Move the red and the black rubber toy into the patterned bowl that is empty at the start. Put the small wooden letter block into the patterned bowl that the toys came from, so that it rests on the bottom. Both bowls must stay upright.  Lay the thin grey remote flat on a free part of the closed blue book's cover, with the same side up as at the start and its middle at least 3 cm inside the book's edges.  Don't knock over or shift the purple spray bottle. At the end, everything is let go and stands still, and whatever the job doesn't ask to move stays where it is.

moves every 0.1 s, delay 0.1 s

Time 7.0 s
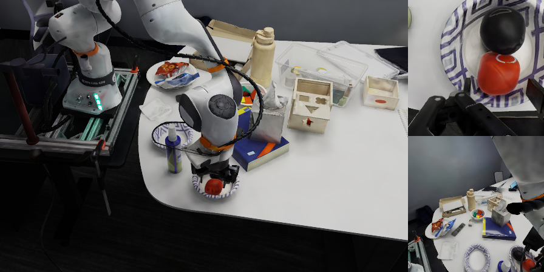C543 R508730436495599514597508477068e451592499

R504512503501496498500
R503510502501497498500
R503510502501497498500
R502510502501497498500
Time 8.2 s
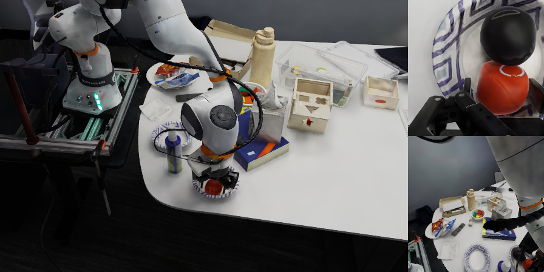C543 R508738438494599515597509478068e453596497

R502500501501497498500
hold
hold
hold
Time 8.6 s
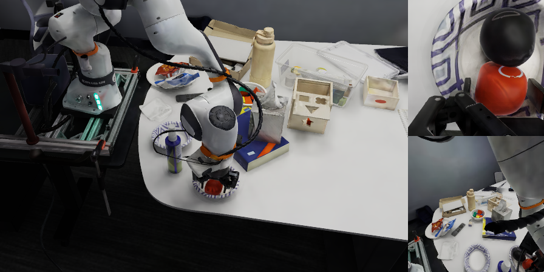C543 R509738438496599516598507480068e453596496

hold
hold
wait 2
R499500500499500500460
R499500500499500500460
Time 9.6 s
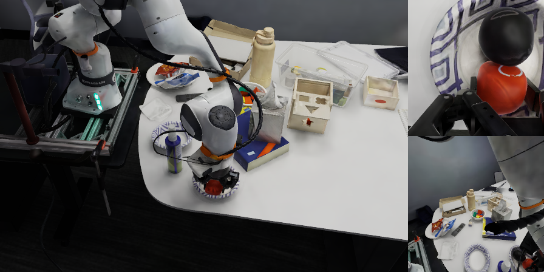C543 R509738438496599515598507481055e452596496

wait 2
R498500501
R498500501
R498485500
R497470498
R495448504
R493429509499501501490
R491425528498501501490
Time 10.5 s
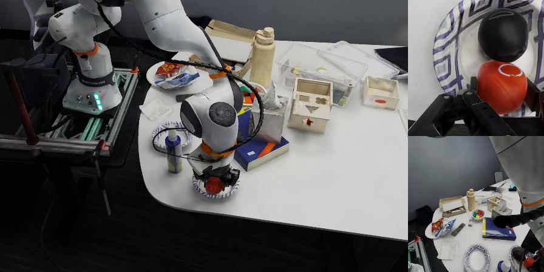C543 R509735437497599515598506481055e452594497

R488429547497502501490
R486449559497502501490
R484467562496503501490
R483480559496503501490
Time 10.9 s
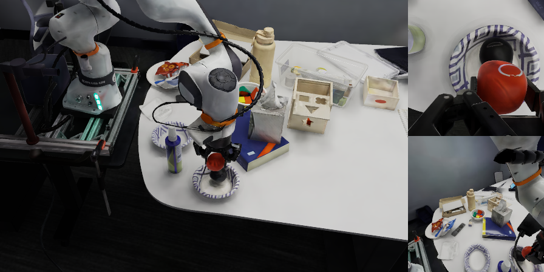C543 R510716445498599514598505481055e445582507

R486489540496503501490
R486492536495503500490
R487493536495503499490
R486493541494503499490
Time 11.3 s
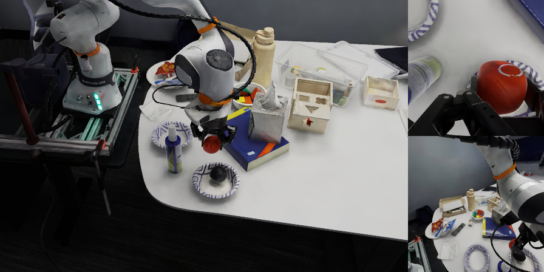C543 R507713462496599513598506479055e439575516

R489491534495503499490
R485490535495503498490
R481489536495503498490
R476490539494503498490
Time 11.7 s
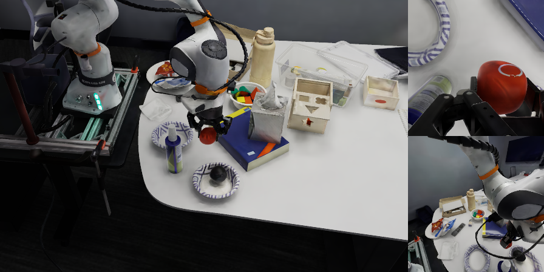C543 R504714473496599510597506478055e435571521

R481490531495502498490
R475490527495502498490
R468489523495502497490
R461490523495503497490
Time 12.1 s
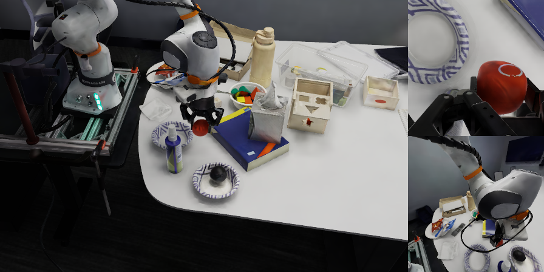C543 R498714482497600507597505477055e429568526

R469490518495502497490
R465490514495502497490
R465491510495502497490
R463492507496503497490
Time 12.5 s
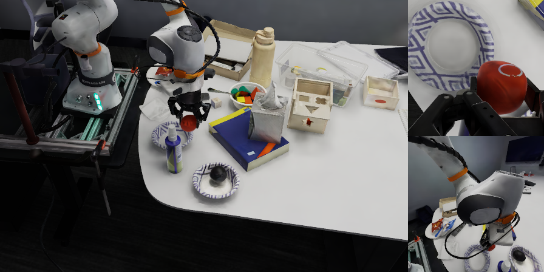C543 R488714487497600505597504476055e421565530

R465492504496503497490
R471495502496502497490
R478497500496502498490
R484499500497502498490
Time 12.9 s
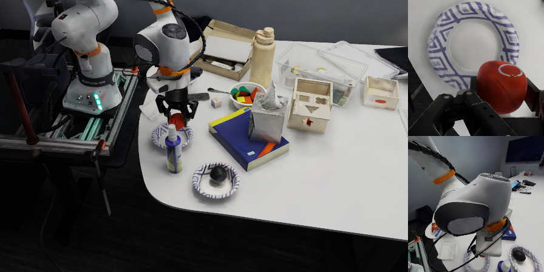C543 R478714490498600503597503475055e415563533

R488499499497502498490
R491499497497502498490
R491498496497502498490
R492498496497502498490
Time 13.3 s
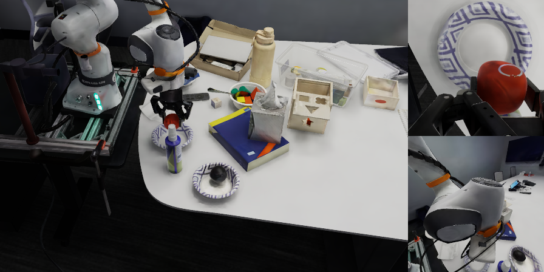C543 R474716491498600503597503475055e413563533

R492498496497502498490
R494497496497502498490
R496496496497502498490
R499494495497502498490
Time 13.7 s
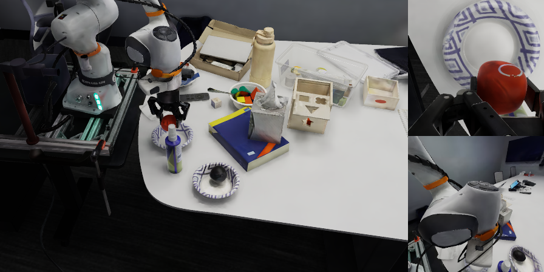C543 R471717491498600502597503474055e413563533

R500493495498501498490
R501493495498501498490
R501493495498501497490
R500494496498501498490
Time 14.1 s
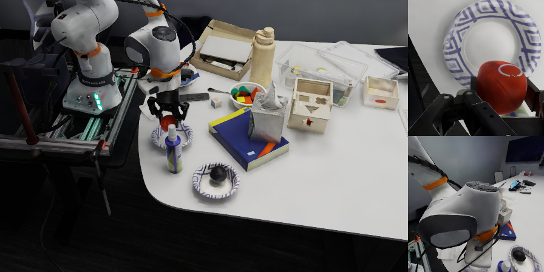C543 R471717491498600502597502474055e413563533

R499495498
R499497499
hold
hold
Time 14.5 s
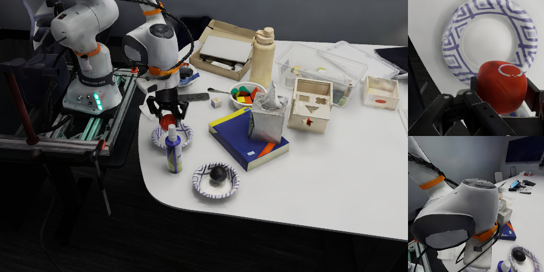C543 R471716490500600500596500473055e411563534

hold
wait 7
R500516501
R499531503
R499533503
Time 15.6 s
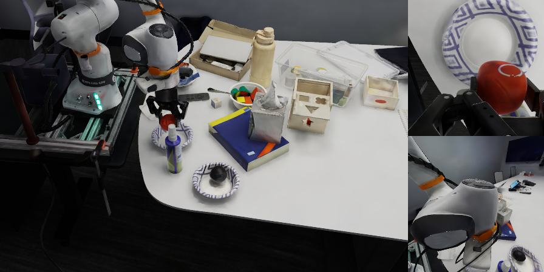C543 R471717490500600500596500473055e412563534

R500538503
R502536503
R504533502
R506527502
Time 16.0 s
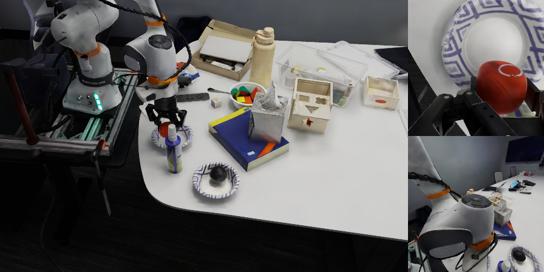C543 R469726491500600499596500472055e421565528

R507523501
R508519500
R507516499
R506515499
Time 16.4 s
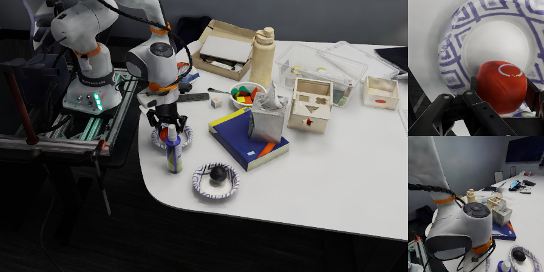C543 R470732492499600500596501471055e429568524

R505514498
R504514497
R504513497
R503510497
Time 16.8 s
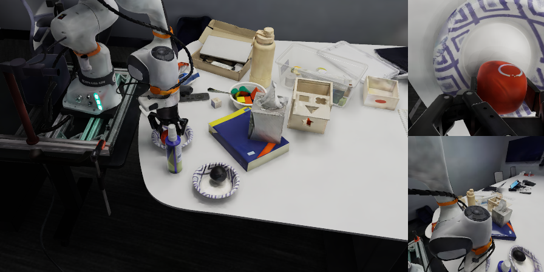C543 R470735492499600500596501472055e433570522

R503507497
R504505498
R504503498
R504502498
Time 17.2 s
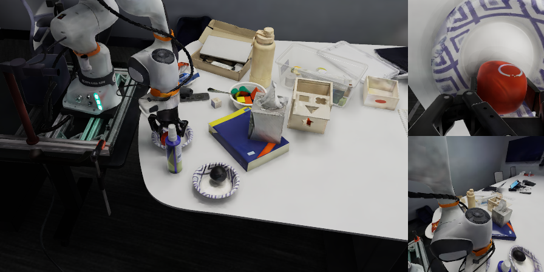C543 R470737492499600500596501472055e435571521

R503502498
R501502499
hold
hold
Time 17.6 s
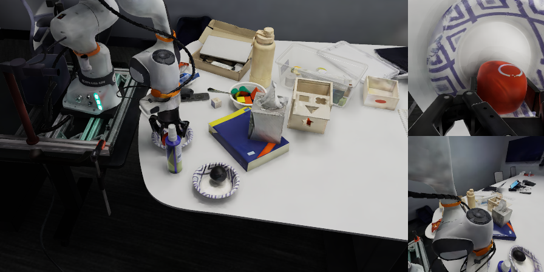C543 R471737491500600500596500473055e436572520

hold
hold
hold
R500500500500500500514
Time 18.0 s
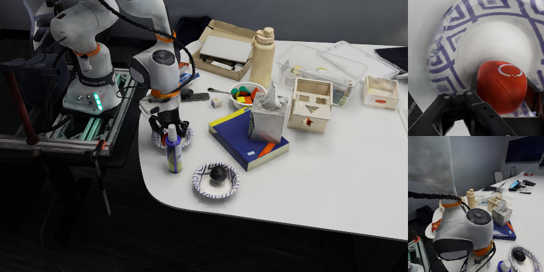C543 R471737491500600500596500473055e436572520

R500500500500500500514
R500500500500500500514
R500500500500500500509
hold
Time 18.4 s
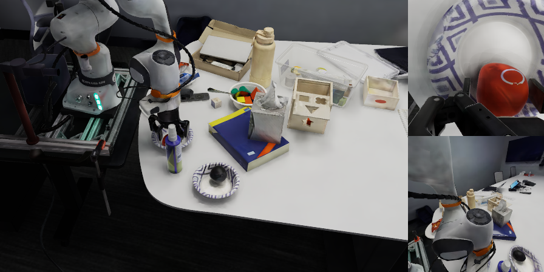C543 R471737491500600500596501473069e436572520

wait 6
R501484500
R502468499
R508447497501501500500
R514429497502502501500
R530427494503505501500
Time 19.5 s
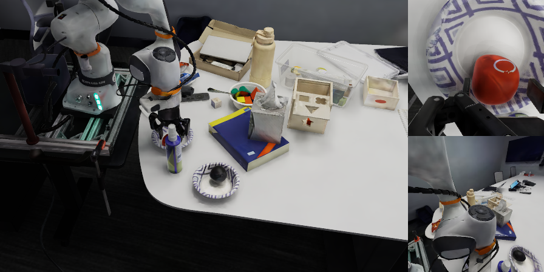C543 R472732489499600500597501474069e431569523

R542432490504506501500
R545453487505507502500
R544474485506507503500
R542491484507508504500
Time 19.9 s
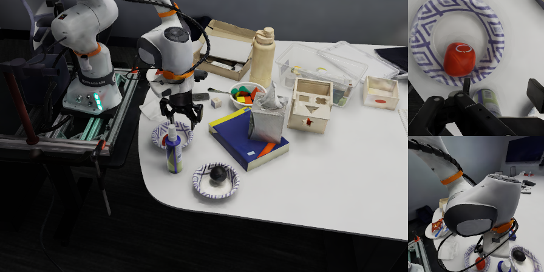C543 R485713484501600503596500471069e419565530

R531501489505507505500
R529506484505506505500
R530506479506507505500
R533504473507507505500
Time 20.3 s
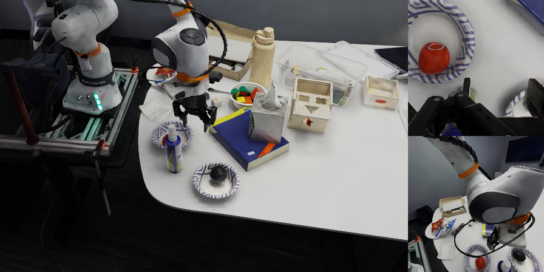C543 R495711479500600507594502466069e426567527

R526503477506506505500
R523503471505505505500
R520503466506505504500
R520502460506506504500
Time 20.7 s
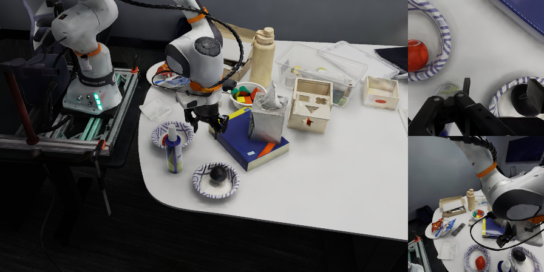C543 R504712472499599512592505461069e434571522

R514501467505504504500
R512503465505504504500
R511504466505503504500
R511503465506503504500
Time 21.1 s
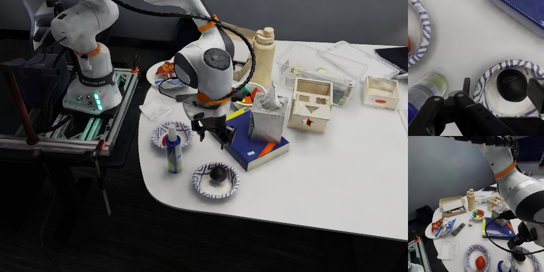C543 R508712461498599515590508457069e440575516

R510503467505503503500
R506502477504502503500
R504505483503501503500
R503507487503501503500
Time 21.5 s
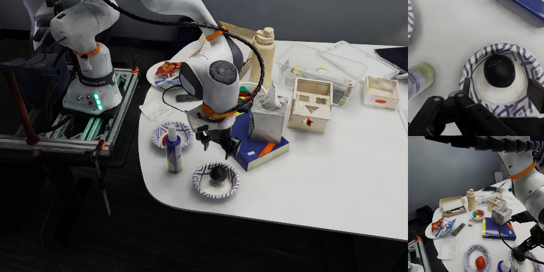C543 R511713452498598518589510455069e444580511

R503507489503501503500
R502507490503501503500
R501506490503501503500
R500505491503501503500
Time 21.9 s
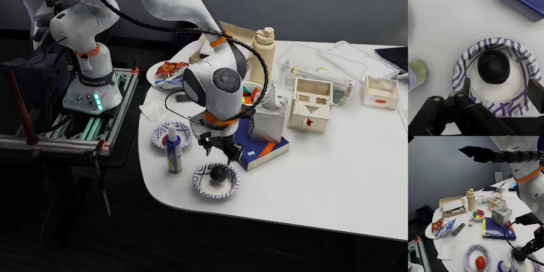C543 R513715449498598519588511454069e447583508

R500504491503501502500
R500504492502501502500
R499503494502500502500
R498501497502500503500
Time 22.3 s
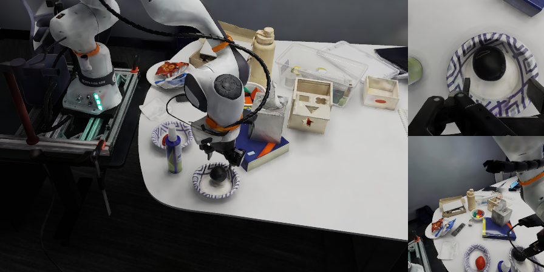C543 R514717446498598520588511454069e448585506

R497499499502500503500
R497498500502500503500
R496498500502500502500
R496498500
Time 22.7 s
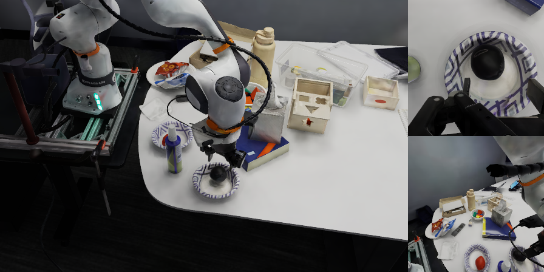C543 R514718446498598521588512454069e449586505

R497498499
R498499500
hold
hold
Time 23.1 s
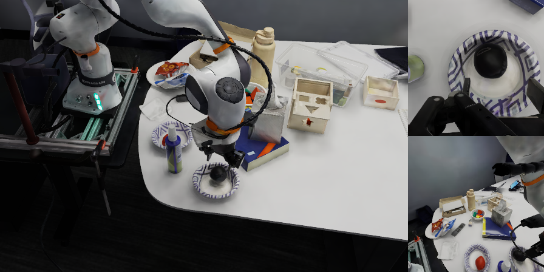C543 R513717445496597522588514454069e449586505

hold
hold
hold
hold
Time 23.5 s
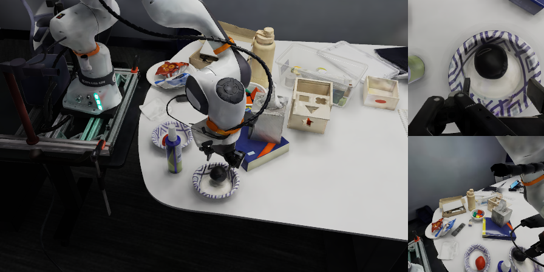C543 R513717446496597522588514454069e449586505

hold
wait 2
R499514503
R499528506
R499530507
